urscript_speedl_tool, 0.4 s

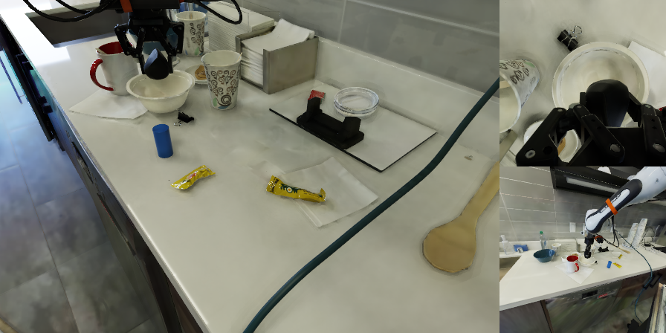R -208 295 714, -1 100 -1, -100 -1 -10, 53. Camera 387, -1 63 78, 100 1 0

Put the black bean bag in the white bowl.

speedl(in_tool([-0.001, -0.001, 0.002, 0.00, 0.00, 0.00]), a=5)
rq_move(219)
